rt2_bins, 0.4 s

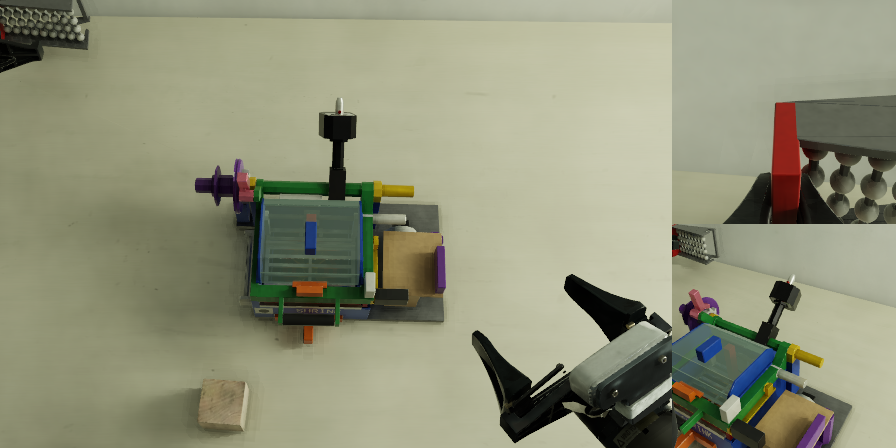R 182 -190 271, 81 50 -32, 52 -85 0, 99. L 644 453 87, 95 10 -28, 11 -99 0, 9. Camera 3 2 849, 42 -3 -91, 0 -100 4

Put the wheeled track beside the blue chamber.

0 128 128 128 128 128 128 1 129 127 127 128 128 128 255
